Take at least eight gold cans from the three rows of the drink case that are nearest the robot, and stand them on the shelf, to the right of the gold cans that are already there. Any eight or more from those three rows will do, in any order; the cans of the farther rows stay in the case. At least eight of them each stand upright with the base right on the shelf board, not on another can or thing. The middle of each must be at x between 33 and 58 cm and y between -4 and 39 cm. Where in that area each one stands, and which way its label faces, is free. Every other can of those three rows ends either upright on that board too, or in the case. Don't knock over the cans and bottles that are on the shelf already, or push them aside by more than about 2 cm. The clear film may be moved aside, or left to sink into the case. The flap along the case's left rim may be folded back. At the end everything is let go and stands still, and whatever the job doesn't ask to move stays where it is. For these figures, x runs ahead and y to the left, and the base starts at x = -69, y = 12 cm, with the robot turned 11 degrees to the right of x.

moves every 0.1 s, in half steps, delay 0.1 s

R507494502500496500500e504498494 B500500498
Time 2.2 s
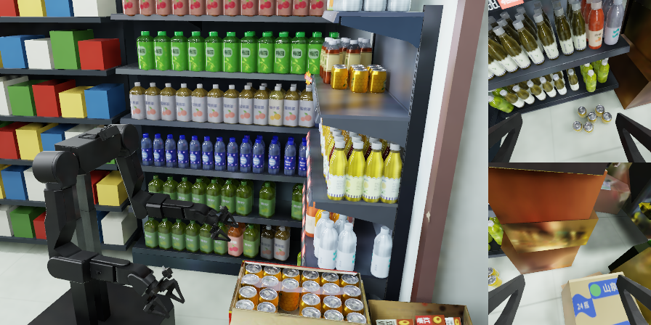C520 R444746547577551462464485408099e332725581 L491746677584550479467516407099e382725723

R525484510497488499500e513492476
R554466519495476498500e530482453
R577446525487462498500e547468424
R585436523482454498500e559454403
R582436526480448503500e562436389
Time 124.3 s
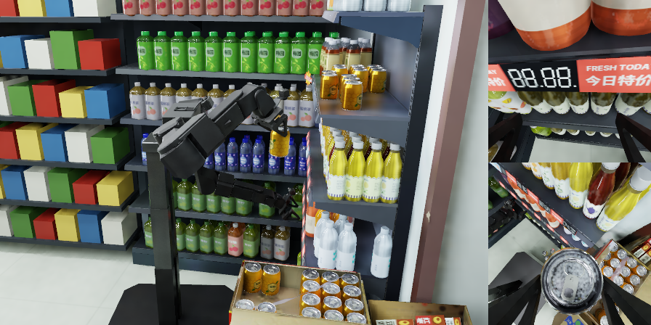C520 R533596593549581533556500417062e454589529 L572746731586550506497517401099e456700738

R519376535502504496490e537416535
R517376535502502496490e525408541
R525380533500506498490
R535390539502508500490
R556410552
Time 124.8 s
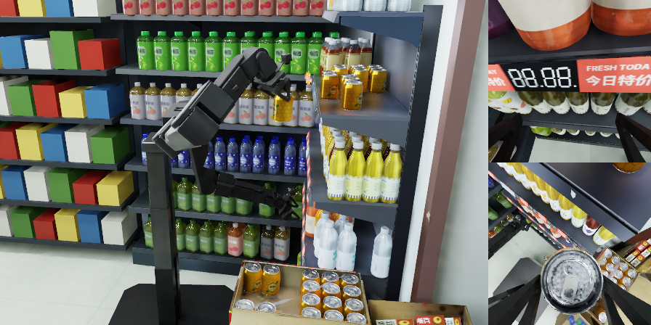C520 R536569602551580531553499415062e462571538 L572746731586550506497517401099e456700738

R570424560e542410573
R578460553e538424567
R575480540
R571492534
R573500538
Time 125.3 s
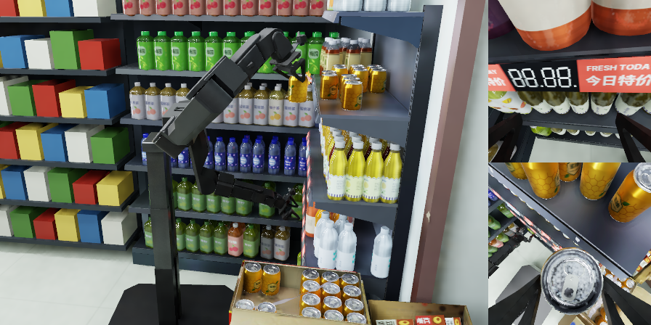C520 R551559614553579532553499415062e472557552 L572746731586550506497517401099e456700738

R577510542
R575512540e546472555
R575510540e544472559
R571506538
R567498538
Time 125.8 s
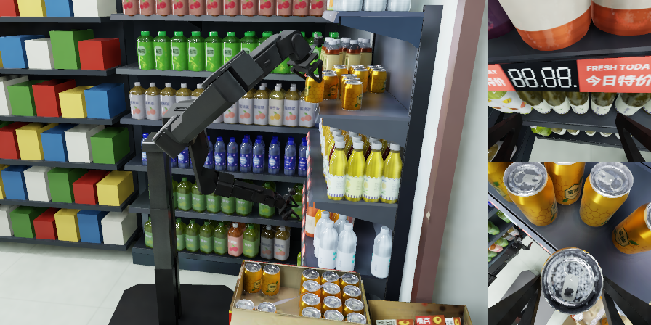C520 R566561623552579531553499415062e482553562 L572746731586550506497517401099e456700738

R549502524
R543508517
R541506517
R543504521
R537506523
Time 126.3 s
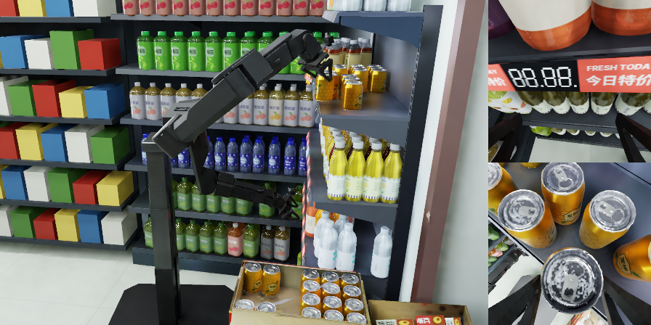C520 R575561628552579532553499415062e488551569 L572746731586550506497517401099e456700738

R532506515
R524508509
R518510507
R516514507
R518518509
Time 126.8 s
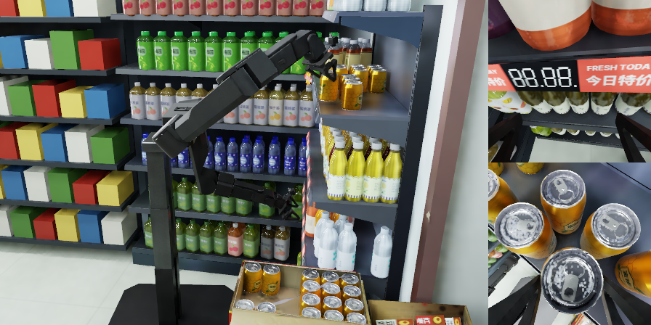C520 R578562630553579532552499415062e491552572 L572746731586550506497517401099e456700738

R518520511
R516520511
R512514512500500502524
R508510510500500502524
R506506508500500502522
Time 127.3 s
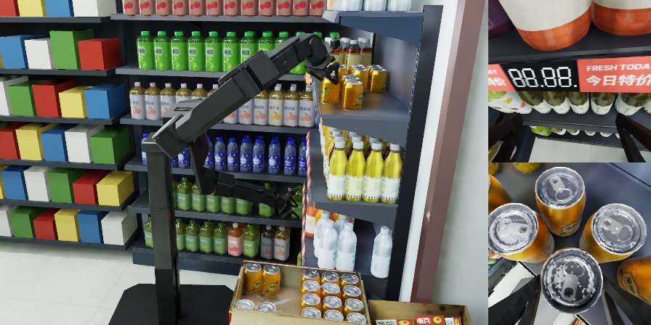C520 R580565630553579532552500415080e492552572 L572746731586550506497517401099e456700738

R506508508498500502505
R506508510
R506508510
R504504508
R504502502
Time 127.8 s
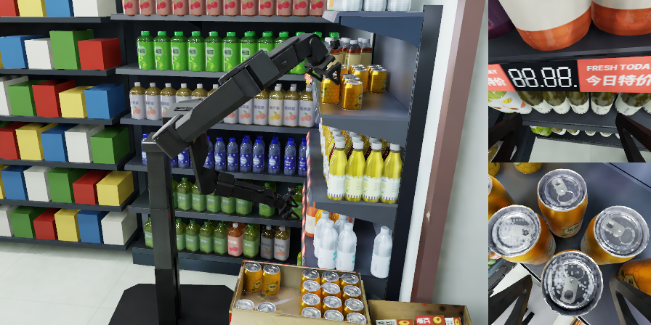C520 R580565631553579532553499415084e492552573 L572746731586550506497517401099e456700738

R504502498
R504502500
R502504502
hold
hold
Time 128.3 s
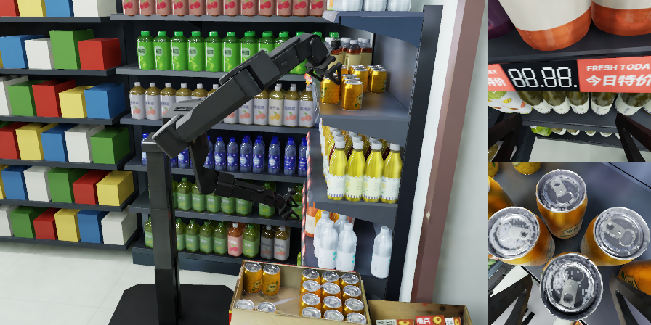C520 R581565631553579532552500415084e492552572 L572746731586550506497517401099e456700738

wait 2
R473496485
R449494470
R431492460
R426480450
R423486456502498496500
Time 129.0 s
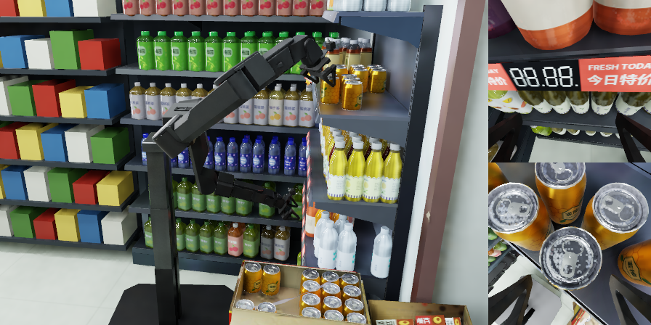C520 R572565625552580531551499414084e487553566 L572746731586550506497517401099e456700738

R425494464
R423494462502496496500
R423492462504496496500
R425492460504496496500
R427500460
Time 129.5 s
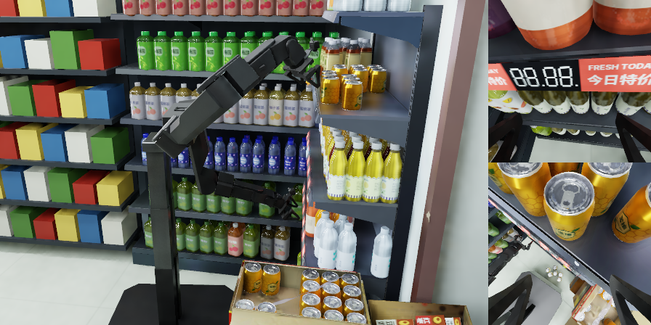C520 R557565616554578532552500414084e474557553 L572746731586550506497517401099e456700738

R425508460502498496500
R427512462
R435524460
R441538464502496496500
R445544464
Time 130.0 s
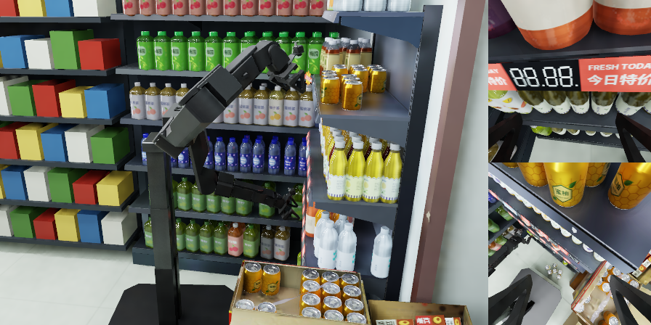C520 R544570607555577533552500415084e463564542 L572746731586550506497517401099e456700738

R455554465500494498500e447542462
R465560471500492498500e455540467
R471566471
R475570473500496502493
R481576477498494500493
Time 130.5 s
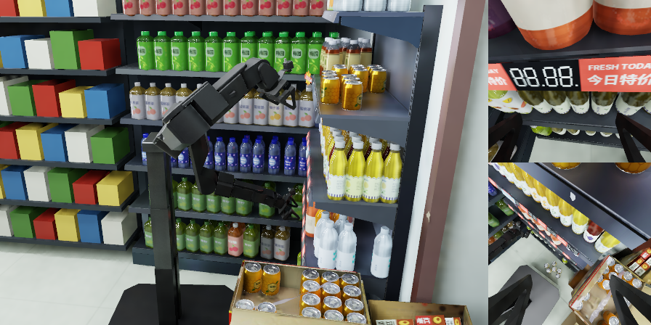C520 R537582600556575536555499417082e454575534 L572746731586550506497517401099e456700738

R485582478500494504495
R483582478502496504500
R485580476500496502500
R481580479500494504500
R483578478502496504500
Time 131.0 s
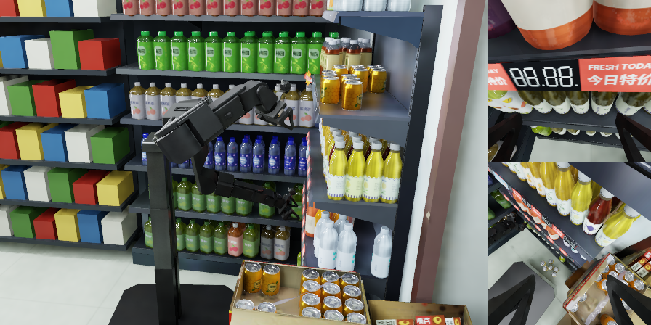C520 R536600594554575538559498419077e449584530 L572746731586550506497517401099e456700738

R483578478502496504500
R481578479
R483578478500496504500
R481578481500494502500
R481576481
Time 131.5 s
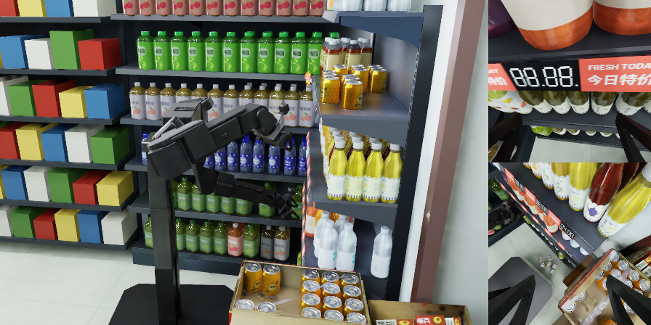C520 R535617589553575539562497422077e445593527 L572746731586550506497517401099e456700738

R481576479504498504500
R483576480502494504500
R483576476502496504500
R487574472502498504500
R487574466
